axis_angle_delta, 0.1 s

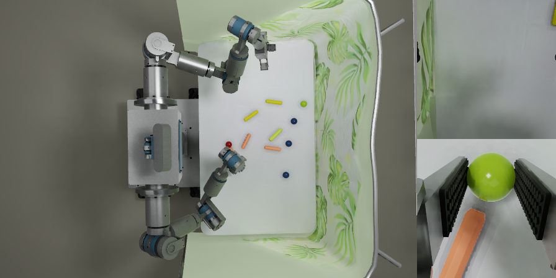R 371 -121 45, 29 -25 -93, -68 -73 -2, 33. L 458 385 333, 28 2 -96, 2 -100 -2, 92. Camera 163 26 1991, 2 0 -100, 100 -2 2

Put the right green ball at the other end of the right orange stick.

right position: 0.0 -0.1 -0.6; rotation: -0.67 -0.06 -0.74 0.4; gripper: 2.3
left position: 0.0 0.0 0.0; rotation: 0.95 -0.13 -0.28 0.1
